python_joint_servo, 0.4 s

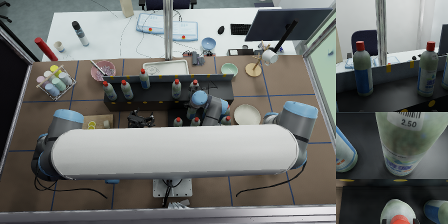R joints 30 -58 122 -108 95 70, 415 -158 233, 26 -1 -97, -2 -100 0, 38. L joints 2 -98 -130 -133 -25 -40, 349 149 340, 88 -34 -34, -36 -93 0, 87. Camera -149 16 1496, 39 0 -92, -3 -100 -1
right.servo_j([0.527, -1.011, 2.132, -1.887, 1.656, 1.215])
right.gripper.move(0.038)
left.servo_j([0.036, -1.713, -2.265, -2.329, -0.435, -0.705])
left.gripper.move(0.087)

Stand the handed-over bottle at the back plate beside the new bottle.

right.servo_j([0.505, -0.697, 2.057, -2.123, 1.640, 1.230])
right.gripper.move(0.000)
left.servo_j([0.034, -1.713, -2.265, -2.329, -0.436, -0.705])
